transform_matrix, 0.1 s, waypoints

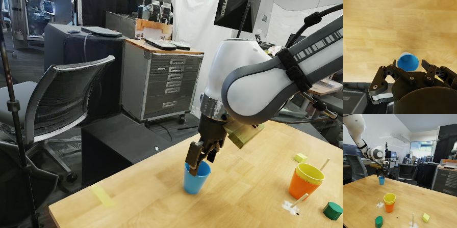R 659 158 90, -2 -1 -100, -23 97 0, 87. Camera 377 541 460, 69 -58 -44, -56 -81 18
matrix: -0.974 -0.226 -0.025 0.659 -0.226 0.974 -0.006 0.158 0.026 0.000 -1.000 0.090; gripper: 0.087

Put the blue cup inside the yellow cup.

matrix: -0.976 -0.218 -0.002 0.672 -0.218 0.976 -0.003 0.161 0.002 -0.003 -1.000 0.071; gripper: 0.088
